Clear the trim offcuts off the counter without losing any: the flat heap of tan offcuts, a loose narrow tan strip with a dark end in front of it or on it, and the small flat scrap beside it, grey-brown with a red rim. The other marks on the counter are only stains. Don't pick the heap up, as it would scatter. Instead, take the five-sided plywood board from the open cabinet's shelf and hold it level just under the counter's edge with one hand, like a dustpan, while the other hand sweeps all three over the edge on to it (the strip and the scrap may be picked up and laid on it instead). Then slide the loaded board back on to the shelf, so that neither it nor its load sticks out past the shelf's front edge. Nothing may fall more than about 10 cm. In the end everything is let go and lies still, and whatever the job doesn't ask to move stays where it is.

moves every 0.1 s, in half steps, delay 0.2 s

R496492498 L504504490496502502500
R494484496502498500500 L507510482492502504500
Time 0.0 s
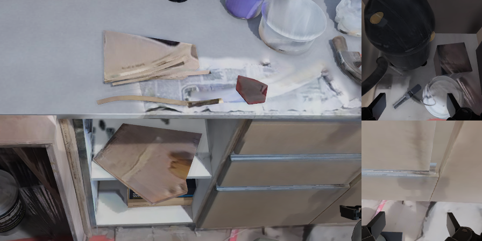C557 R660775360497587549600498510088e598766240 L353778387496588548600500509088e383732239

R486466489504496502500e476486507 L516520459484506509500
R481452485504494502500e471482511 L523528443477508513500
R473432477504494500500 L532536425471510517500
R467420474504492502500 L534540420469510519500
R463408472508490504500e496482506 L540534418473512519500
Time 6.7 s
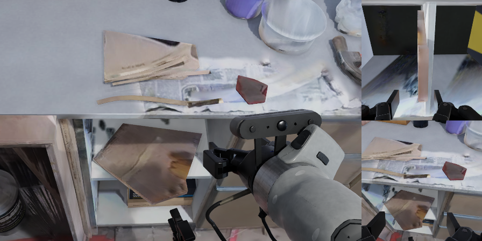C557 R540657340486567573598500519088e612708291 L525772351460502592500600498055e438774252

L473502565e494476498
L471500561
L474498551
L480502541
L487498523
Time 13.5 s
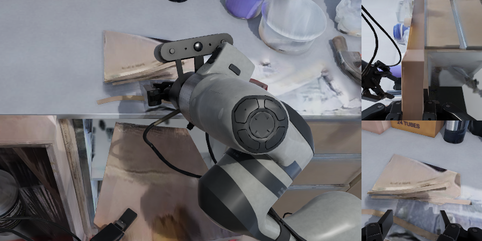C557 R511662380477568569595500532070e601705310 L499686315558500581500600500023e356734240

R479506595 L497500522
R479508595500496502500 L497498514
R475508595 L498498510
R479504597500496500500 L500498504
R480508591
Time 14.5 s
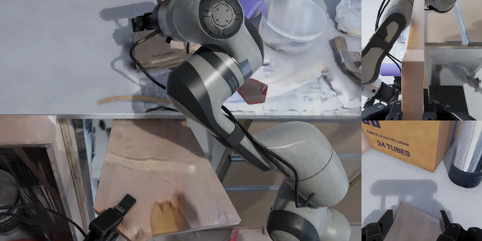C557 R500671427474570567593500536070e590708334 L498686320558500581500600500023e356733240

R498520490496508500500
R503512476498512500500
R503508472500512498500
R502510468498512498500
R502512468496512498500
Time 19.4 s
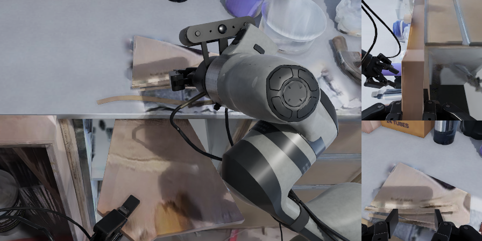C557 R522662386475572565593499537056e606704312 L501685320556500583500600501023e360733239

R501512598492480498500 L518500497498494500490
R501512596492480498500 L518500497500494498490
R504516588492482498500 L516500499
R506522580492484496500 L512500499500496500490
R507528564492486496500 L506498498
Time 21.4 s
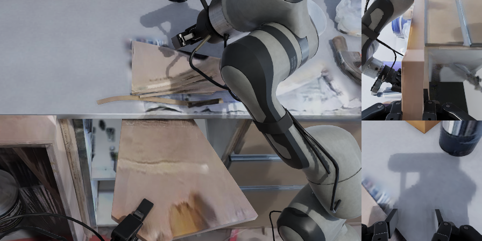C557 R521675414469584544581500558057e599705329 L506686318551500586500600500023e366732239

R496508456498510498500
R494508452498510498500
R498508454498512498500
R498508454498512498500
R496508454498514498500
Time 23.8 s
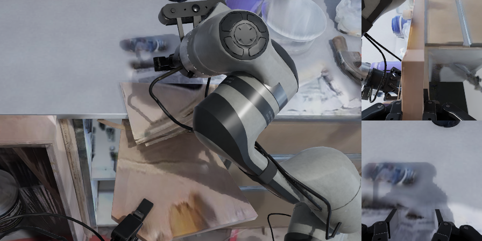C557 R515674394487582556597500523057e596705323 L506686318551500586500600500023e366732239

R499504472500506500500
R503504478
R503504474500504500500
R501504472
R501504472
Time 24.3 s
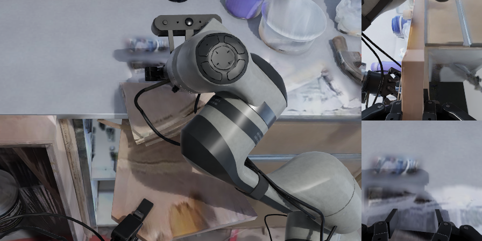C557 R514675388491581558599500515057e594705322 L506686318551500586500600500023e366732239

R502504468500504498500
R500504460
R500504458
R500504460
R502504458498502500500
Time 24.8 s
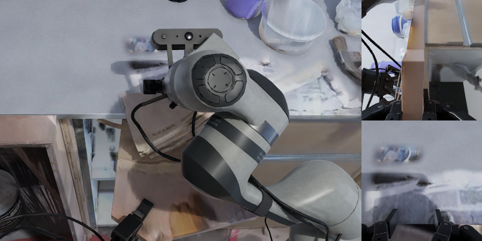C557 R514675380492581559599500513057e595705319 L506686318551500586500600500023e366732239

R502504456
R502504454498504498500
R500504456
R498504454
R500504456
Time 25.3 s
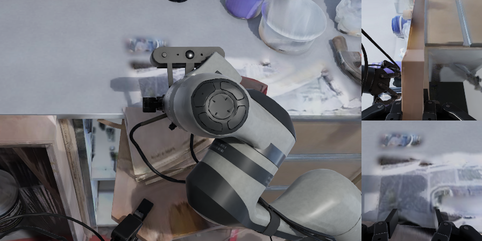C557 R514675369494581559599500511057e595705317 L506686318551500586500600500023e366732239

R502502454
R502494460502502500500
R506480464506498502500
R510468468512494503500e505500486
R528462461512492501500
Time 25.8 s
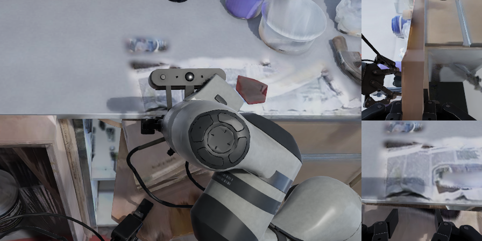C557 R515674358494580560599500511057e594705315 L506686318552500586500600500023e366732239

R542464456510494500500
R559472447
R571476441500496500500
R558486451
R540490468
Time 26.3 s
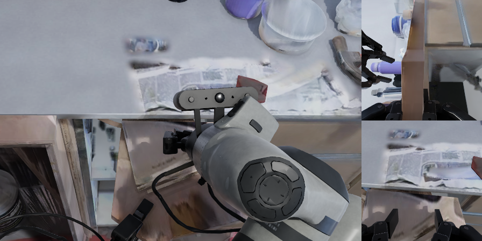C557 R527665345489575565599500516057e598705310 L506686318552500586500600500023e366732239

R512500491
hold
hold
hold
hold
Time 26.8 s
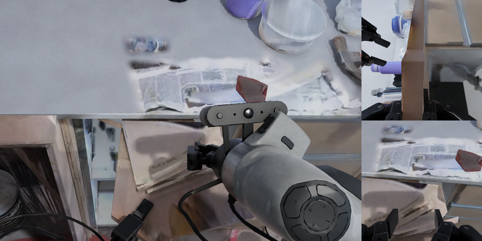C557 R532664341489576564599500517057e601705308 L506686318552500586500600500023e366732239

hold
R507500516500504500486 L502500500
R516502533498508500486 L504502500
R535504562496514500488 L508502500
R548506580496520500500 L512504501
R554508593496522500500 L522504501
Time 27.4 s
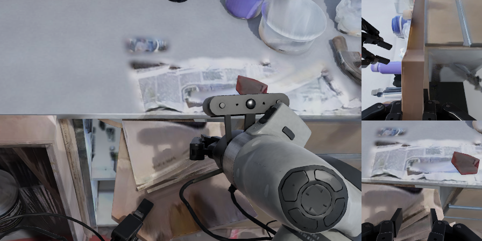C557 R536664348493577564599500510042e603704309 L506686319551500586500600500023e367732239

R548510590494522500500 L528504501
R548508590494522500500 L534502504
R550506590494522500500 L534500504
R548506590494522500500 L536500502
R548508590494520500500 L538500502
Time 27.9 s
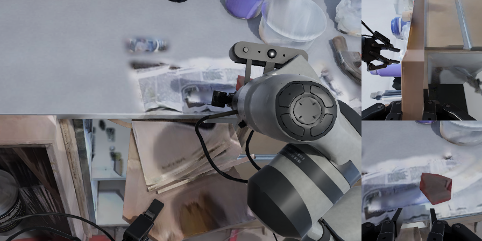C557 R550665373507580560599500488042e606704313 L513686319551500586500600500023e372731239

R544510586494518502500 L540500502
R540516578494516502500 L538500504
R529524559494512502500 L536500502
R522530549494508502500 L536500502
R509528522 L530500499
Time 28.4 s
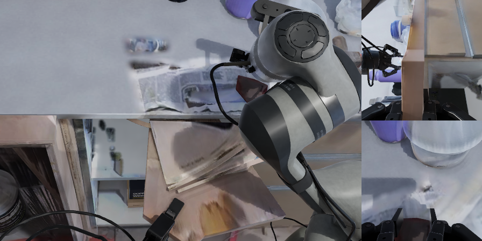C557 R561669395516583553596499471042e606703317 L522686320552500586500600501023e380729241

R502524500 L526500501
R493516482 L516500501
R493512480 L512502501
R489506479 L506502498
R489504477 L502502498
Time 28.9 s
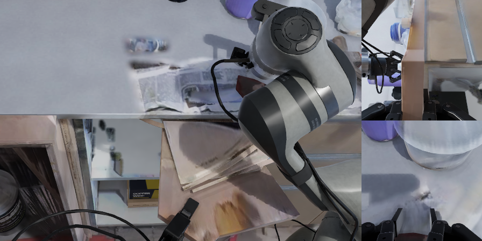C557 R562674396517584552595500470042e610703315 L528686320552500586500600501023e385728243

R489504473
R489504473
R485504469
R482504467
R478504461
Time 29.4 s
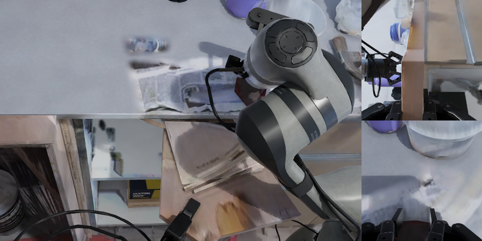C557 R559674391516584552596500470043e610703314 L528686320551500586500600500023e386728243

R474504463
R474504463
R474504463
R474504461
R472504461
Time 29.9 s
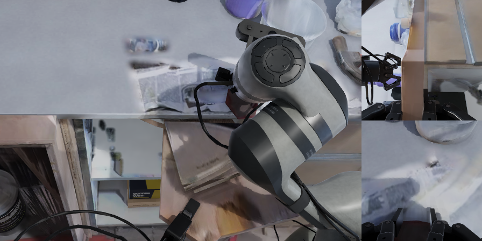C557 R553674382516583553596500471043e607704314 L528687320551500586500600500023e386728243

R474504463
R474504463
R476504461500500500500
R476504459500498500500
R480504455500494500500
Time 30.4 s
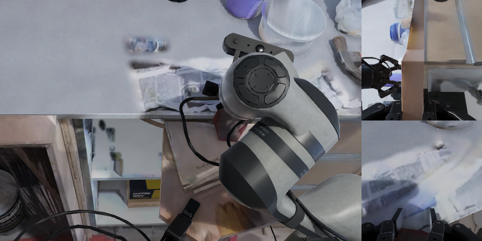C557 R546674373516583553596500471043e603704314 L528687320552500586500600500023e386728243

R482504455500490498500
R486502455500488498500
R488500455502488498500
R496484458508482498500
R502472458512476499500
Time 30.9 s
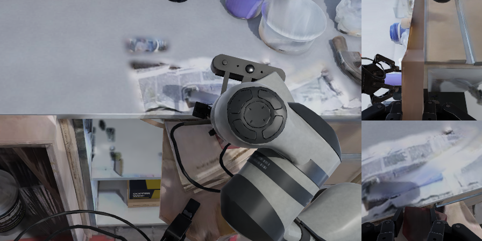C557 R541674362511583555598500480043e604704311 L528687320552500586500600500023e386728243

R506464448514470501500
R503466438512466499500
R496474424510460500500
R490478413508458500500e543508470
R495486432506468500500
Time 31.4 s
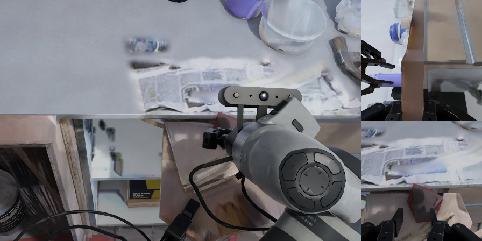C557 R541666346493576564599500511043e612704305 L528687320552500586500600500023e386728243

R498492456504480500500
R493498488500490500500
hold
hold
hold
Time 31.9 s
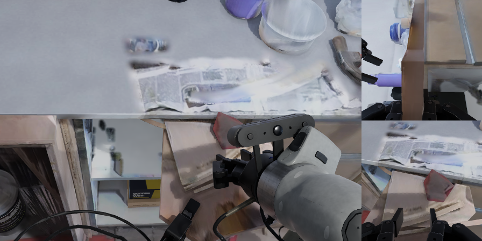C557 R540663336481574564596500529043e617705302 L528687320552500586500600500023e385728243

hold
L500500498
L500500496
L501500486
L499500478
L495508470
L490514467
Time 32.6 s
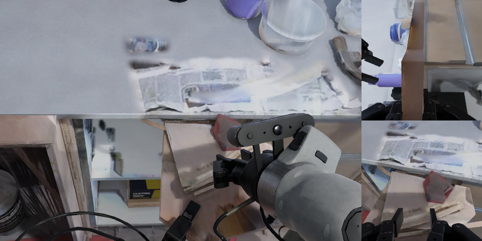C557 R540663336481574564596500529043e617705302 L528687317552500586500600500023e384729242

L475534473
L465550478
L452568490
L448572496500498500490
L450580506
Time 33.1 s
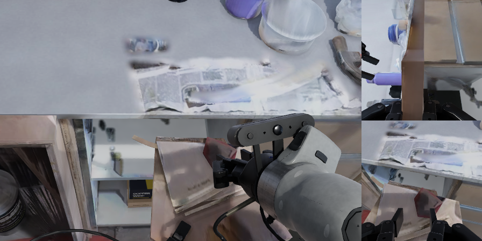C557 R540663336481574564596500529043e617705302 L522696311551500586500600500023e377734237

L451584510
L457594520
L459598526
L462600534
L464598534
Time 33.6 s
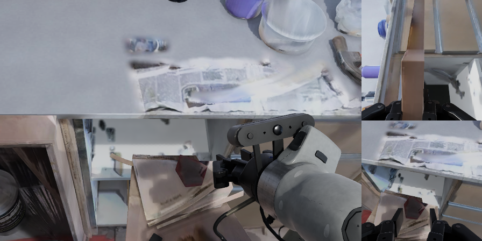C557 R540663336481574564596500529043e617705302 L511720313551501586499600499023e367744230

L468590549
L473584559
L480578575
L486574583
L488570588
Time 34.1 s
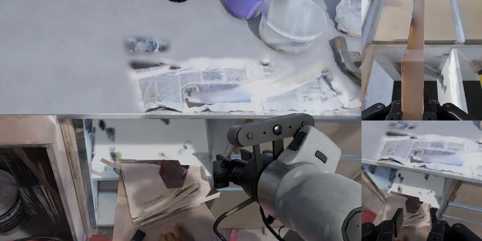C557 R540663336481574564596500529043e617705302 L505746326551502586499600499023e367754225

L486568585
L486554581
L484544583
L486526585
L486518587
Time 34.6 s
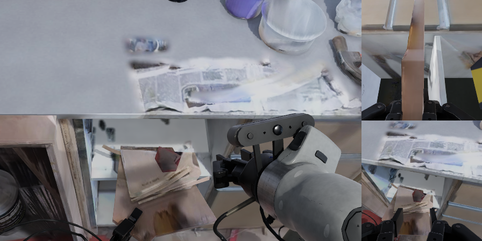C557 R540663336481574564596500529043e617705302 L503764347552502586498600499023e386766223

L486510581502498496490
L486510577502498494490
L487508561502496494490
L488506547504496496490
L489502525
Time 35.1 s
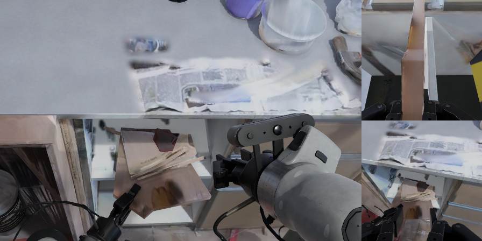C557 R540663336481574564596500529043e617705302 L502772367551502586498600499023e406777226

L487506517
L485506515
L487506515e502496502
L487502511e500492500
L486502509
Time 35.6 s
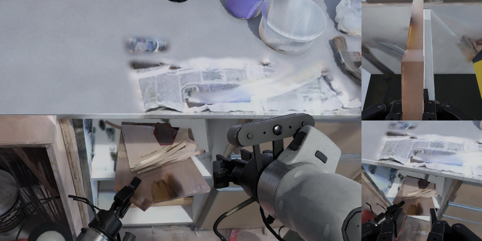C557 R540663336481574564596500529043e617705302 L502773370551500586499600500023e413782229

L486502507
L486502507
L486502507
L486502507
L490502504
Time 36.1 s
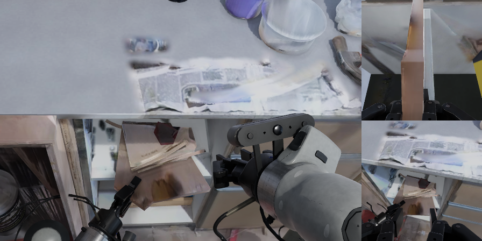C557 R540663336481574564596500529043e617705302 L501773371551500586500600500023e413782229

L496500502
hold
hold
hold
hold
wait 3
